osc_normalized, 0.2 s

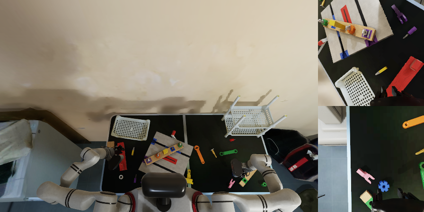R 201 -499 92, 0 0 -100, 100 2 0, 43. L 321 268 151, 32 -30 -90, -64 63 -44, 18. Camera -12 21 1329, 50 0 -87, 0 -100 0

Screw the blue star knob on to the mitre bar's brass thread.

[-0.012, -0.036, -0.049, -0.005, -0.002, 0.069, -0.40, 0.000, 0.000, 0.000, 0.000, 0.000, 0.000, 0.44]
